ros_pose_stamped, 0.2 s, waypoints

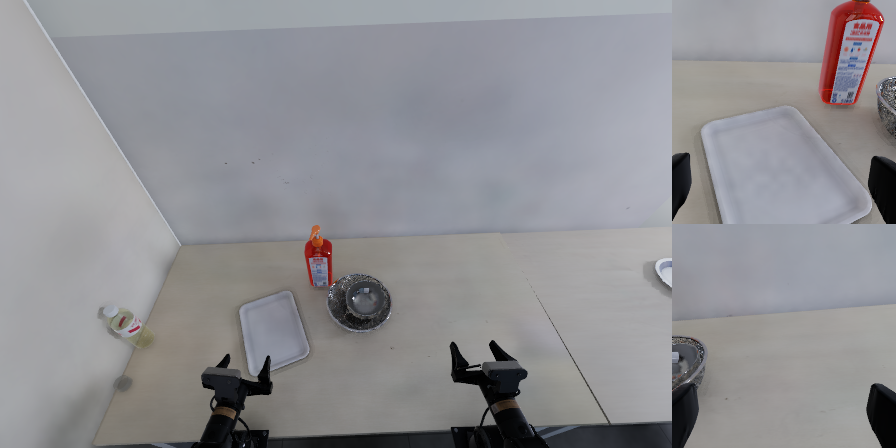R 185 -290 205, 98 7 -19, 4 -99 -12, 101. L 175 283 179, 95 -9 -29, -8 -100 5, 101. Camera -98 39 948, 70 1 -72, -1 -100 -3
right_pose: {position: {x: 0.1851, y: -0.2898, z: 0.2046}, orientation: {x: -0.771, y: 0.022, z: -0.634, w: 0.062}}
right_gripper: {position: 0.1012}
left_pose: {position: {x: 0.1748, y: 0.2827, z: 0.1788}, orientation: {x: 0.804, y: -0.019, z: 0.593, w: 0.043}}
left_gripper: {position: 0.1012}

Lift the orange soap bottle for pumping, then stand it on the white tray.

left_pose: {position: {x: 0.1830, y: 0.2818, z: 0.1862}, orientation: {x: 0.801, y: -0.022, z: 0.597, w: 0.044}}
left_gripper: {position: 0.0796}
